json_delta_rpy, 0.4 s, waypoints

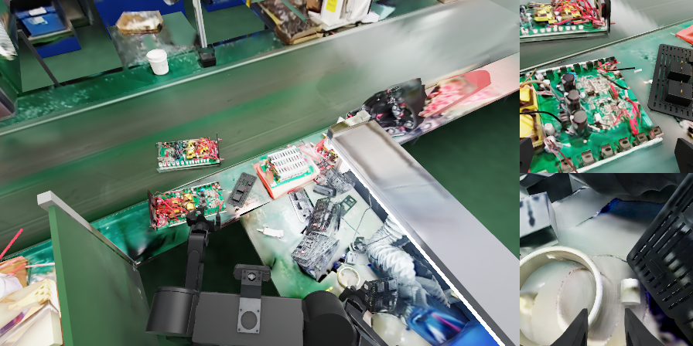R 166 -427 46, 63 -46 -63, -59 -81 0, 25. L 448 221 96, 93 -2 -38, -1 -100 2, 99. Camera -86 -9 1227, 56 0 -83, 5 -100 3

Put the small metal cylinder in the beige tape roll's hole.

{"right": {"position": {"x": -14.8, "y": -8.6, "z": -14.8}, "rotation": {"roll": -0.5, "pitch": -1.2, "yaw": -4.5}, "grip": 0.26}, "left": {"position": {"x": -1.0, "y": 0.0, "z": -2.0}}}
